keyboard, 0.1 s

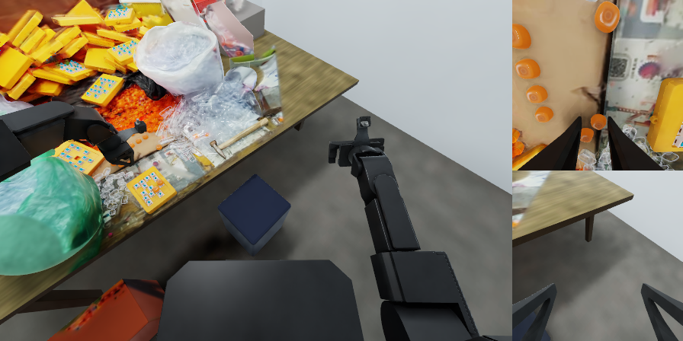R 296 513 388, 8 55 83, 99 -14 -1, 99. L -397 563 353, 1 100 1, 67 0 -74, 30. Base. Camera 584, 2 87 49, 100 -2 0

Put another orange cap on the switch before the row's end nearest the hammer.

L> f1 s1 x4
